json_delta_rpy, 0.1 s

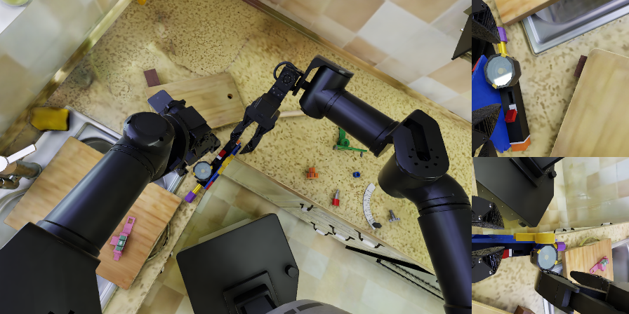R 481 -80 98, -38 59 -71, 84 54 0, 25. L 479 42 105, -12 -4 -99, 34 -94 0, 82. Camera 363 79 799, 13 -20 -97, -36 -92 14

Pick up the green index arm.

{"right": {"position": {"x": 0.9, "y": -5.3, "z": 2.1}, "rotation": {"roll": -0.3, "pitch": -0.4, "yaw": 0.6}, "grip": 0.32}, "left": {"grip": 0.90}}
